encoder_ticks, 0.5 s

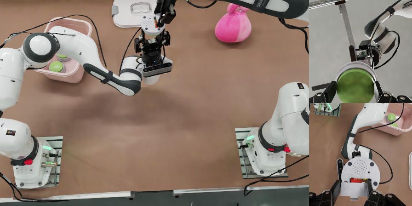R joints 85 -13 -30 -99 5 103 -41, 314 -62 526, -2 30 -95, 100 9 0, 48. L joints -11 76 -57 -96 -105 59 -68, 321 -40 457, 2 -4 100, 25 -97 -5, 66. Camera -272 -23 1195, 39 -1 -92, -5 -100 -1
3019,1902,1702,920,2101,3218,1585,48,1921,2907,1399,957,855,2721,1271,66

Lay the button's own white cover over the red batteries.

3019,1908,1700,911,2102,3239,1580,7,1919,2907,1396,963,855,2721,1271,27
